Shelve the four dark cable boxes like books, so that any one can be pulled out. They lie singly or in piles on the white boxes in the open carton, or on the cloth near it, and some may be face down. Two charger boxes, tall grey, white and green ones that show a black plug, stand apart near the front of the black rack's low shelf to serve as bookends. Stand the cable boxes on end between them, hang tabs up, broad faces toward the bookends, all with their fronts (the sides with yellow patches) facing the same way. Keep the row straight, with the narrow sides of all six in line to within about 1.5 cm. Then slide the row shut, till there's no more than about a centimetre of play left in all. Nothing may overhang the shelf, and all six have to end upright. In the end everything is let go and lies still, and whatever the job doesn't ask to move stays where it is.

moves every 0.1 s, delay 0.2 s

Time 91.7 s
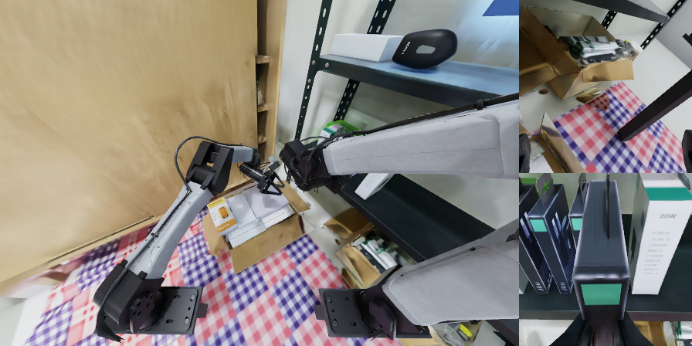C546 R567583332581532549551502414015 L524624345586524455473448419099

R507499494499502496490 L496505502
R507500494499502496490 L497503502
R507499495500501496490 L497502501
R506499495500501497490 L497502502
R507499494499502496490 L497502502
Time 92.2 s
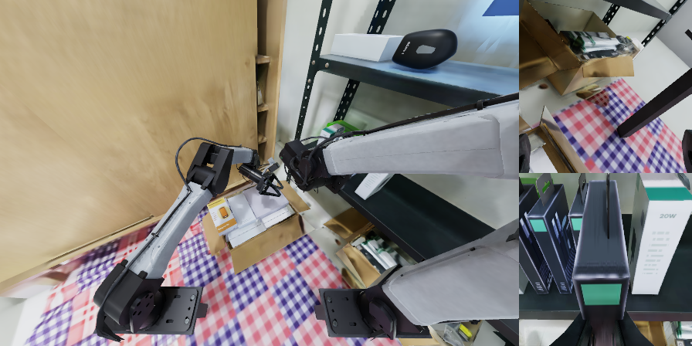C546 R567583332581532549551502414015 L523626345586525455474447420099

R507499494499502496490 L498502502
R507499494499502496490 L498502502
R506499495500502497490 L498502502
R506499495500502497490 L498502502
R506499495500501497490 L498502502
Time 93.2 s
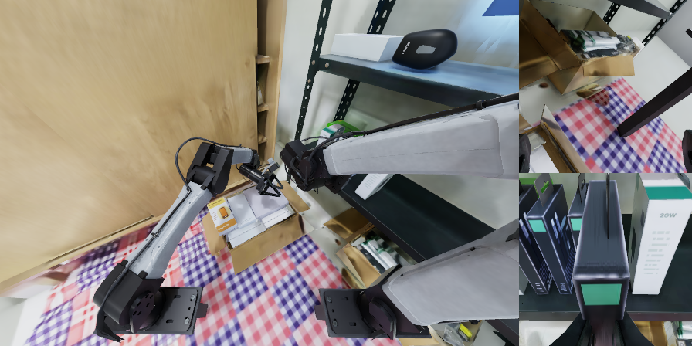C546 R568584332582532548550503413015 L523627345586526455474447420099

R522499496498502495490 L498501501
R521498498497501495490 L498501501
R523502501496500495490 L498501501
R525505503494500496490 L498501501
R526508502492500495490 L498501501
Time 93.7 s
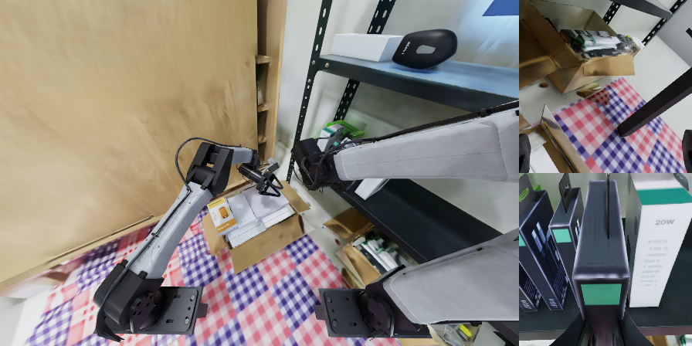C546 R576585336583530547547507412015 L523627345586526455474447419099

R524509503492499496490 L498501501
R520511501491499496490 L498501501
R517514499490499496490 L498501501
R514514499491499496490 L498501501
R512513498492499497490 L498501501
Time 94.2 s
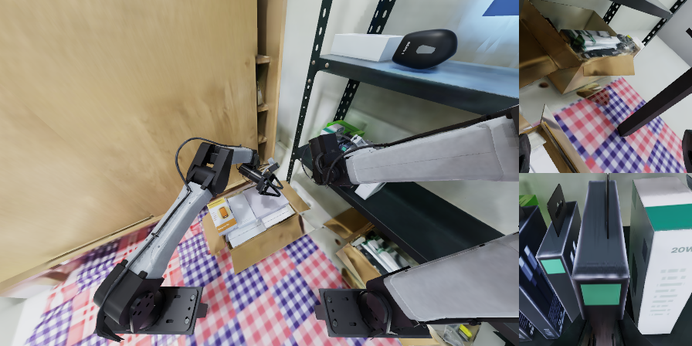C546 R583586340583530547547506412015 L523627345586526455474447419099

R511512496493500497490 L498501501
R511511496494500498490 L498501501
R511511496495501498490 L498501501
R511511496495501498490 L498501501
R508511495495501498490 L498501501
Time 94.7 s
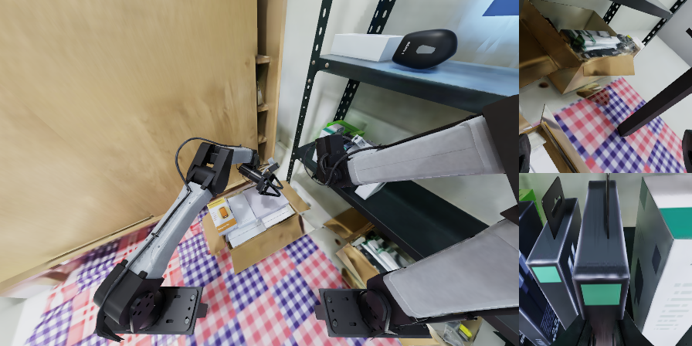C546 R586588342583530547549503413015 L523627345586526455474447419099

R506509493496501498490 L498501501
R505508493496501499490 L498501501
R505507492497501499490 L498501501
R505507492497501499490 L498501501
R504506492497501499490 L498501501
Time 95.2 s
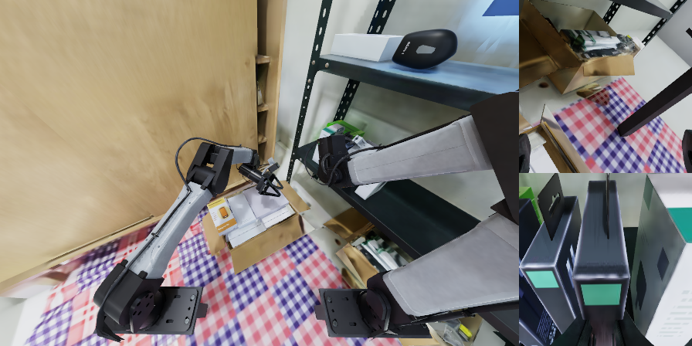C546 R587589343583530547549502413015 L523627345586526455474447419099

R504506492497501499490 L498501501
R504506492497502499490 L498501501
R505506492497502498490 L498501501
R505505492497502498490 L498501501
R505505491497502498490 L498501501
R505505492497502499490 L498501501
R505505492497502499490 L498501501
R505505492498502499490 L498501501
R504505492498502498490 L498501501
R504505492497502498490 L498501501
R504505492497502498490 L498501501
R505505492497502498490 L498501501
R504505492497502498490 L498501501
R504505492497502499490 L498501501
R504505492498502499490 L498501501
R504505492498502498490 L498501501
R504505492498502499490 L498501501
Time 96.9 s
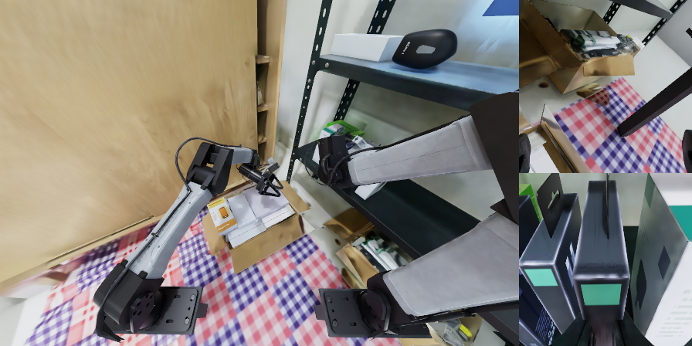C546 R587590343582531547549501413015 L523627345586526455474447419098

R504505492498502499490
R504505492497502498490
R504505492497502498490
R504505492498502498490
R504505492498502498490
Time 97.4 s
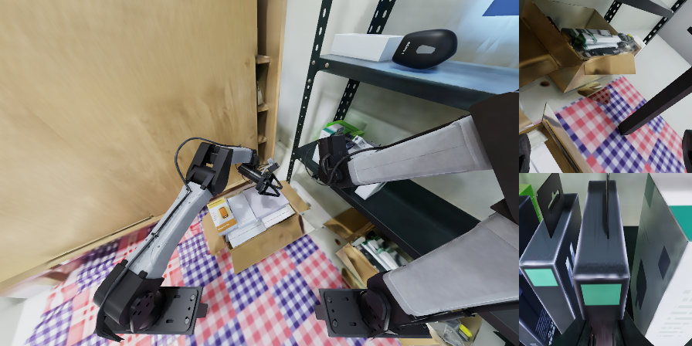C546 R587589343582531548549502413015 L522627345585527455474447419098

R504505492497502499490
R504505491497502499490
R504505492497502498490
R504504492
R504504492498502499490
R508507494
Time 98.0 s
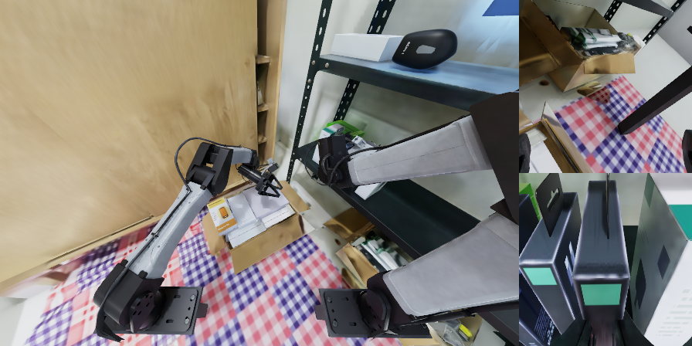C546 R587590343582531547549501413015 L522627345585526455474447419098

R512511495498501499490
R515513495
R515517494495500499490
R512516494495499499490
R509515494495499499490
R505514493495500499490
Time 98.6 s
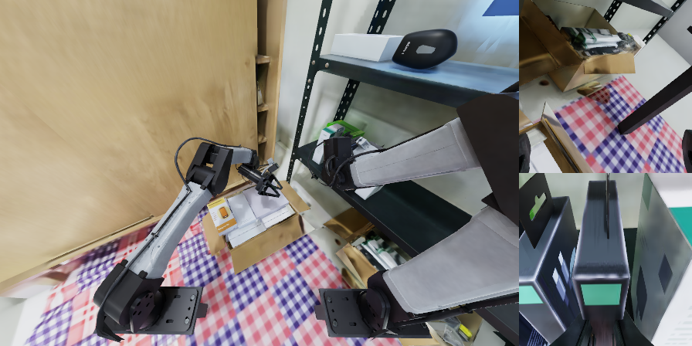C546 R592592344582530548549505413015 L522627345585526455474447419098

R504512492495500499490
R503509492496501499515
R503508492497501499515
R504507492497501499512
R504507492497501499500
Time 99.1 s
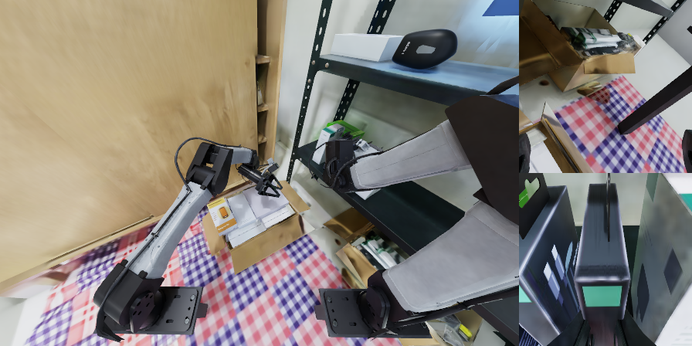C546 R592593344582530549550503414029 L522627345585526455474447419098

R504508491496501499500
R503508491496501499500
R499507489497501499500
R494506487497501500500
R487505483497502499500
R481502480
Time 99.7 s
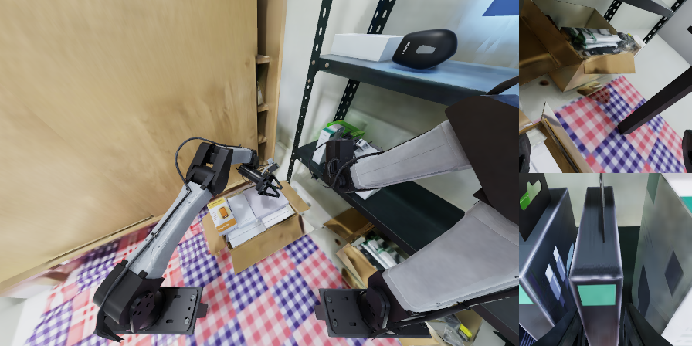C546 R591594343582532548550500414029 L522627345585527455474447419098

R488500470500501501540
R499500459501501503540
R505502461500501503520
R508507462498500504500
R512514461495499505500
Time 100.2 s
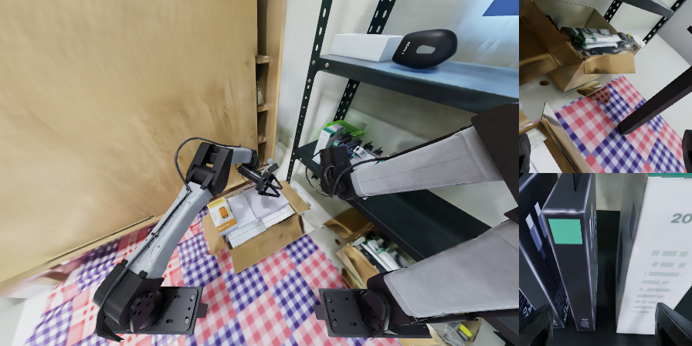C546 R588595334581534548551499414069 L522627345585526455474447419098

R516517456494499506500
R512513469495499505500
R515514472493499505500
R520517470491499506500
R526520463489500507500
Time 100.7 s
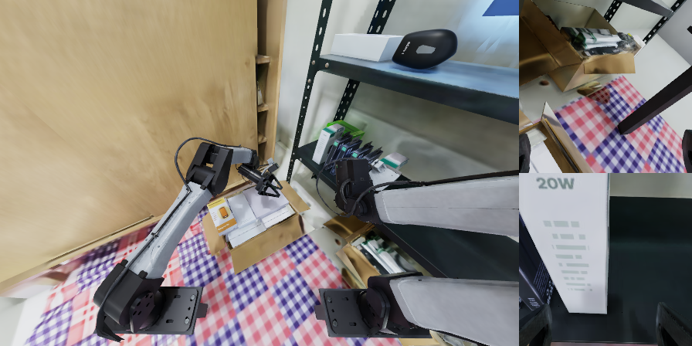C546 R594598321578542546551500414069 L522627345585527455474447419098

R530520472489498508500
R533521483490496508500
R532521490491494508500
R529525499493491507500
R527527507496488507500
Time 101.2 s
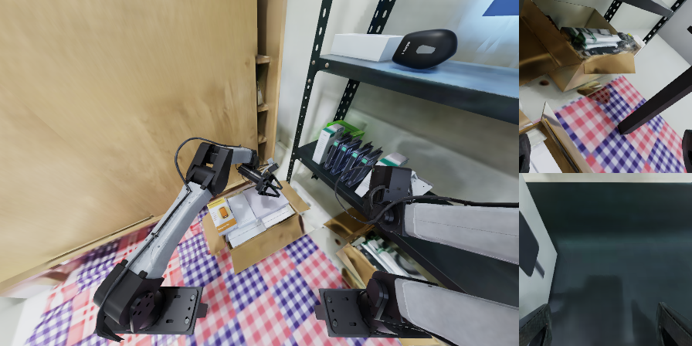C546 R609601312577551539546499411069 L522627345585527455474447419098

R520526510497487506500
R514524514500486504500
R510518518504485502500
R506516514504487502500
R501515513504488501500
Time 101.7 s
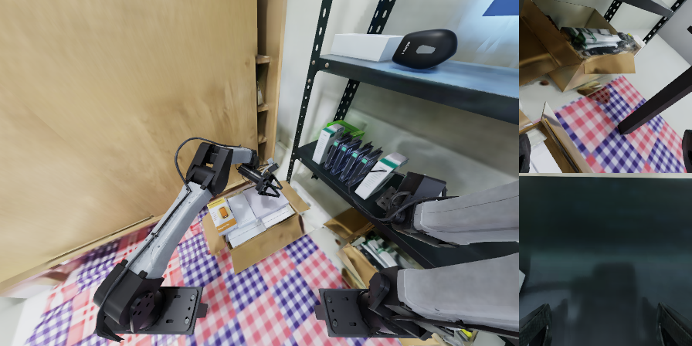C546 R621609316571552548555503416069 L522627345585527455474447419098

R498513513505489500500
R496515510504490501500
R495515505502492502500
R493513503501494502500
R492511503502494502500
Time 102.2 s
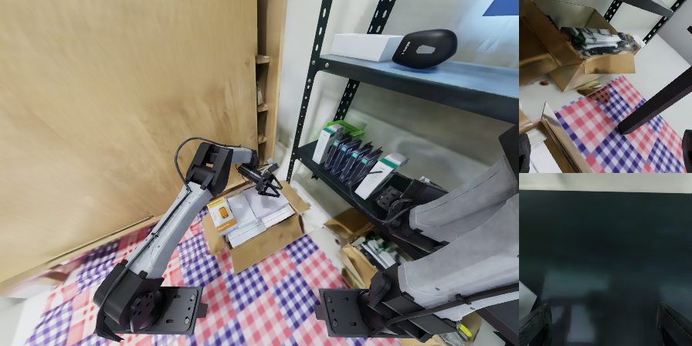C546 R623612323566544561564509424069 L522627345585527455474447419098

R492511504502495502500
R492512503502495502500
R493511502501496502500
R493509500500497502500
R494507498499498502500
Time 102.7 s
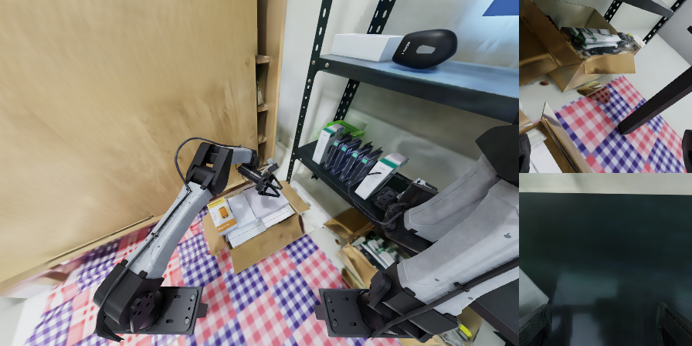C546 R623613326563540566568513428069 L522627345585527455474447419098

R495505497
R495505497
R495505497
R495505497
R495505497
R495505497
R496505497
R496505497
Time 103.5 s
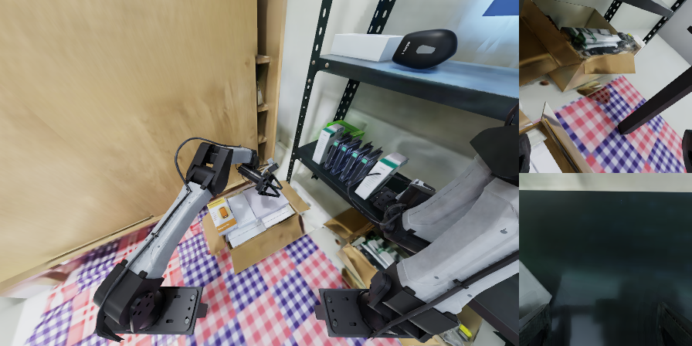C546 R622614326562540567569513428069 L522627345585527455474447419098

R497504498
R498504498
R498503498
R498503498
R498502498
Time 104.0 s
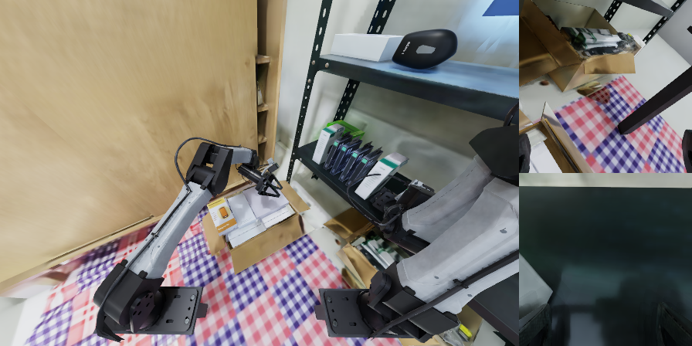C546 R621615325562542567569513429069 L522627345585527455474447419098

R498502498
R498502498
R498502498
R498502498
R498502498
R498502498
R498502498
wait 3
R497501504
R495500508
R492500514
R490499520
R492498523
R492498524
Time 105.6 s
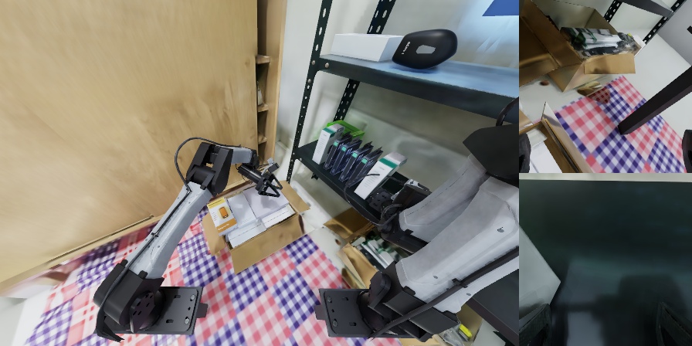C546 R618615328560542568571512430069 L522627345585527455474447419098

R493498524501503500500
R492498524501503500500
R492498524501503500500
R491498524501503500500
R491497524501503500500
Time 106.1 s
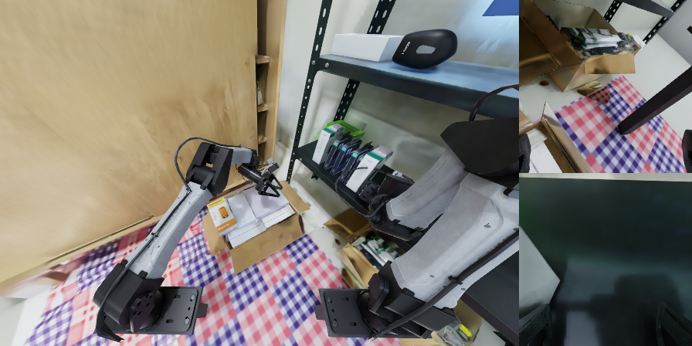C546 R613615338560542568571512430069 L522627345585527455474447419098

R490497525501503501500
R489497526502503501500
R489497525502502500500
R492497519
R494497516
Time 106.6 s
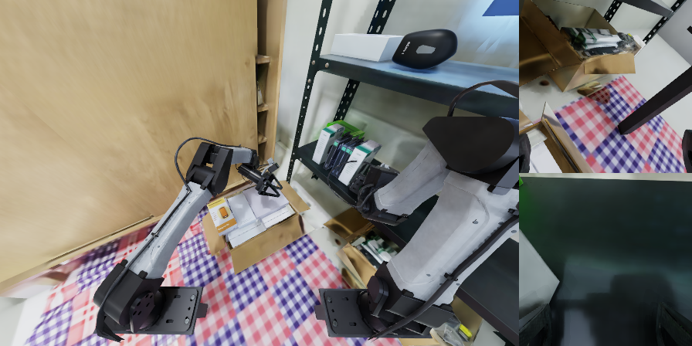C546 R609615345561542567570512430069 L522627345585527455474447419098

R494497516
R493497517
R493497517
R494497514
R494497514
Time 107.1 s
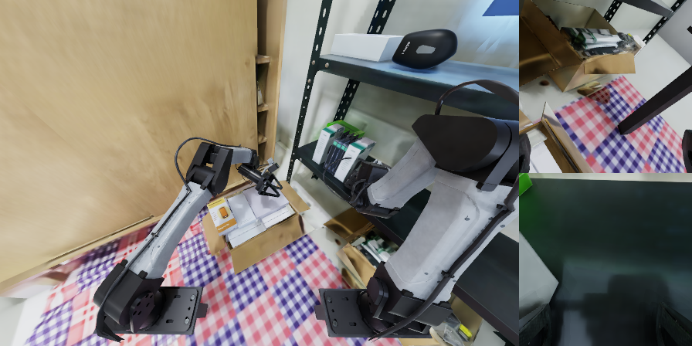C546 R607615349562542567569511429069 L522627345585527455474447419098

R493497515
R492497516
R493497514
R495497511
R496497509
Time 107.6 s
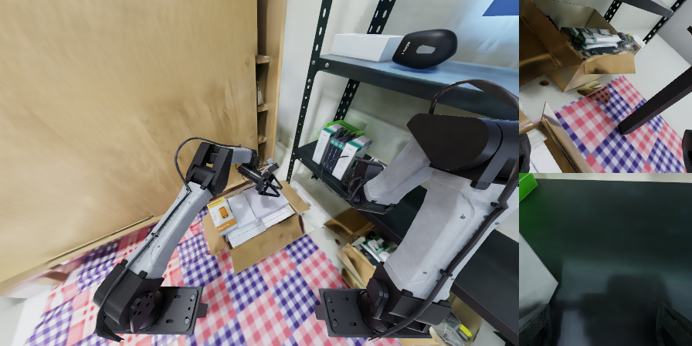C546 R606615351562542566569511429069 L522627345585527455474447419098

R496497509
R496497509
R496497509
R496497509
R496497509
R496497509
R497497508
R498498505
R499498503
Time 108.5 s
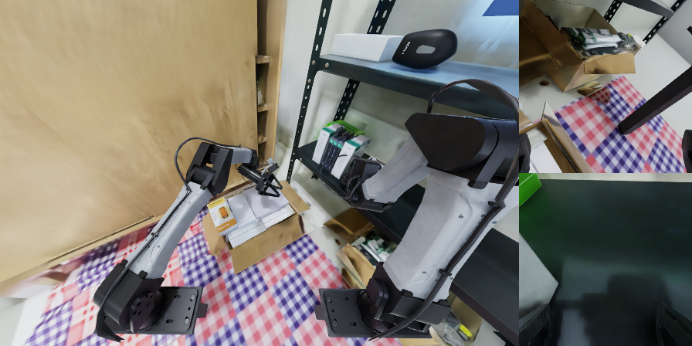C546 R605615353562542567569512429069 L522627345585527455474447419098

R500498502
R500498502
R500498502
R500498502
R500498502
R500498502
R500498502
R500498502
R500498501
R500498501
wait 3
R496494493
R492489486501499498500
R486482474501497496500
R482476466501495494500
R488480470501497494500
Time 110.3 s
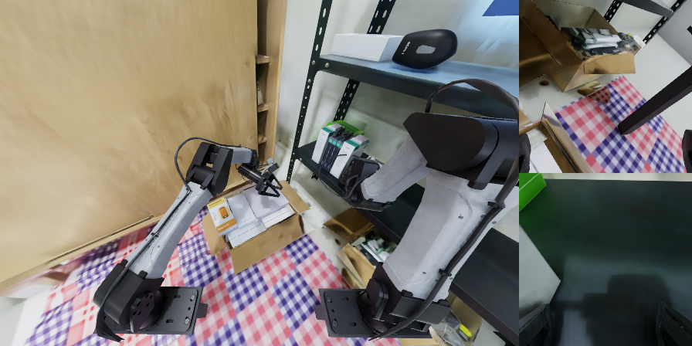C546 R602613351560541568571512430069 L522627345585527455474447419098

R481477470500495492500
R471474466500494490500
R460466472502492487500
R457466480503493486500
R462472485502495487500
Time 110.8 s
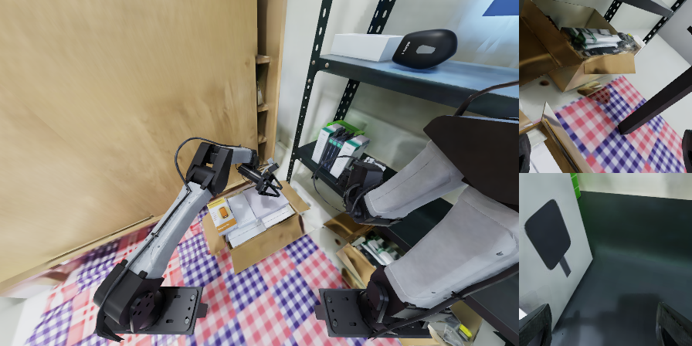C546 R588602343554533578580510441069 L522627345585527455474447419098

R470476485501497487500
R489488484498501490500
R503498485497504493500
R511504486496505495500
R510505487497505496500
